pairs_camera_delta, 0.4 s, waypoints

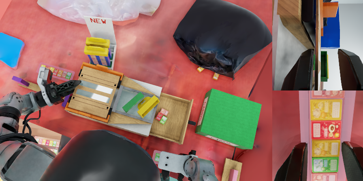R 139 237 736, -16 20 97, 24 -94 24, 29. L -179 -21 703, 91 -39 13, 5 -23 -97, 22. Camera 788, 0 -25 -97

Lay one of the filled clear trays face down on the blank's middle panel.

R: position x=-34 y=-34 z=-73 rotation rx=+5.5 ry=-19.4 rz=+5.1 grip=-10 | L: position x=-36 y=+16 z=-5 rotation rx=-0.5 ry=-0.6 rz=+0.4 grip=+1
